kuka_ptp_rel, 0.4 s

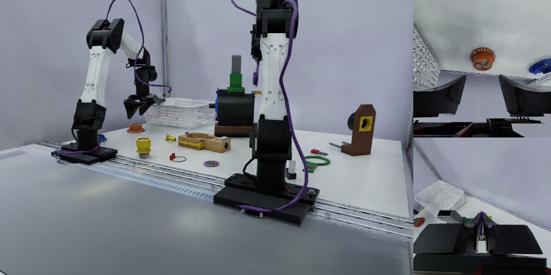R joints 23 109 99 1 -5 0, 541 -54 319, 87 46 -15, 47 -88 -2, 8. L joints 14 114 89 -64 0 95, 359 435 77, 1 1 -100, -99 -16 -1, 86. Camera -598 -497 284, 83 50 -23, 51 -86 0

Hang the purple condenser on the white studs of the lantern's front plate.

R: PTP_REL {A1 -0.07, A2 0.02, A3 -3.08, A4 2.84, A5 -0.07, A6 0.23}
R: GRIP(0.0)
L: PTP_REL {A1 -0.01, A2 -0.09, A3 -0.05, A4 0.00, A5 0.02, A6 -0.01}
L: GRIP(86.1)
